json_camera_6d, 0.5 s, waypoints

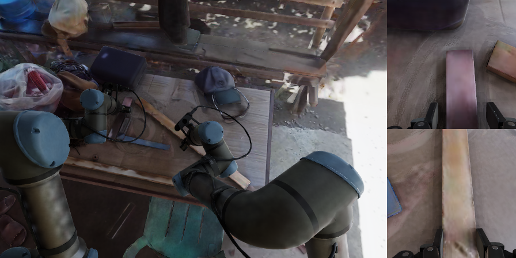R -27 38 1105, -29 7 96, 66 -71 25, 41. L -331 -91 1186, 10 3 99, 98 17 -11, 57. Camera 992, 0 -52 -86
{"right": {"position": [-0.027, 0.038, 1.105], "rotation": [-0.700, -0.697, -0.155, 0.655, -0.713, 0.250], "gripper": 0.041}, "left": {"position": [-0.331, -0.091, 1.186], "rotation": [0.173, -0.985, 0.009, 0.979, 0.171, -0.107], "gripper": 0.057}}

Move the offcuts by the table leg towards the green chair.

{"right": {"position": [-0.020, 0.021, 1.066], "rotation": [-0.698, -0.699, -0.156, 0.656, -0.711, 0.251], "gripper": 0.001}, "left": {"position": [-0.326, -0.064, 1.086], "rotation": [0.188, -0.966, 0.179, 0.979, 0.171, -0.109], "gripper": 0.087}}
